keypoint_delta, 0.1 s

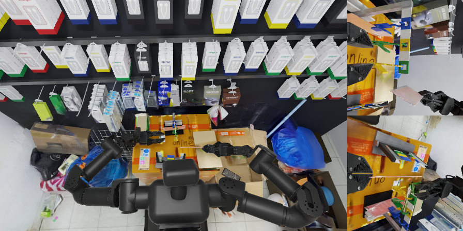R 193 1078 370, -78 58 23, 0 -37 93, 2. L -66 1127 460, 95 26 18, 19 0 -98, 30. Camera 1275, 0 88 48, 100 0 0

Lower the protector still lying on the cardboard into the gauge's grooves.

R463489511502504482502513475 L500500500501500496499500505
